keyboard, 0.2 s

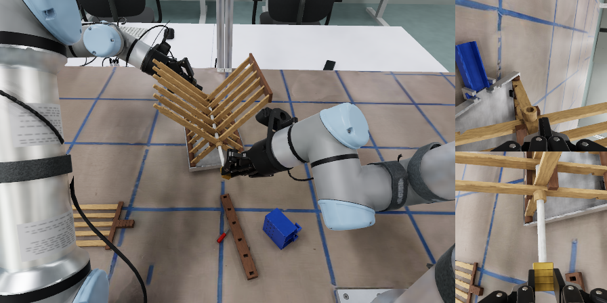R 12 517 436, -59 74 31, 80 58 15, 22. L -84 497 758, 87 48 -14, 49 -87 9, 0. Camera 630, 1 72 70, 100 -1 0

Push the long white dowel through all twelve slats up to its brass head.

R> a1 r1 i1 l6 x22 L> x1
